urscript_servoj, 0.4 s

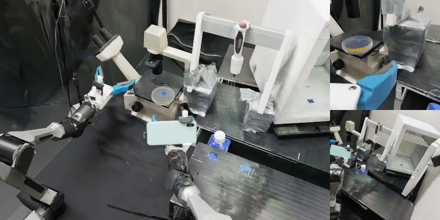R joints 48 81 -40 36 -32 108, 393 300 211, 88 43 -18, 44 -90 1, 123. Camera -210 14 1014, 58 31 -75, 47 -88 0
servoj([0.8317, 1.4139, -0.6981, 0.6358, -0.5613, 1.8808])
rq_move(37)

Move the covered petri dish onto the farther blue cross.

servoj([0.8836, 1.5286, -0.8084, 0.6469, -0.6001, 1.8769])
rq_move(38)
